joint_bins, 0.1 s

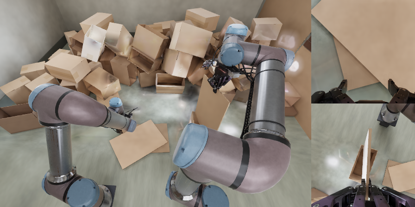R joints 69 -90 80 -76 -92 -40, 482 -330 515, -6 -1 -100, -34 94 1, 7. L joints 71 -62 123 -151 -90 -98, 502 249 52, -1 0 -100, -98 18 1, 88. Camera -116 -35 1074, 66 3 -75, 5 -100 0

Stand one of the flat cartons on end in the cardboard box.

127 125 134 124 129 126 0 128 127 131 126 128 123 255
